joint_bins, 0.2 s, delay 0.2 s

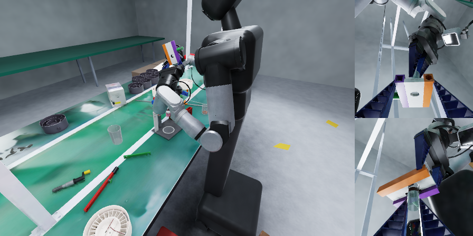R joints -45 -32 15 -83 -144 88 -24, 294 -1 453, -39 90 19, -74 -19 -65, 20. L joints 10 17 6 -135 -63 -61 140, 271 39 420, 31 -92 26, 92 22 -33, 64. Camera -163 769 644, 41 -72 -56, -87 -50 0

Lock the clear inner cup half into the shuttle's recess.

128 129 129 127 129 126 128 0 128 128 128 128 128 128 128 56
